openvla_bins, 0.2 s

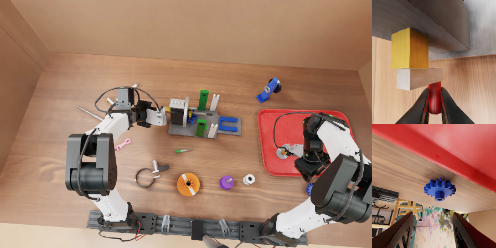R 459 190 772, 28 80 53, 85 -46 24, 47. L -119 -50 901, 55 -13 83, -9 97 21, 14. Camera 868, 2 -40 -92

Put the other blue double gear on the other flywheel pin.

132 131 129 120 134 127 128 128 128 128 128 128 128 26
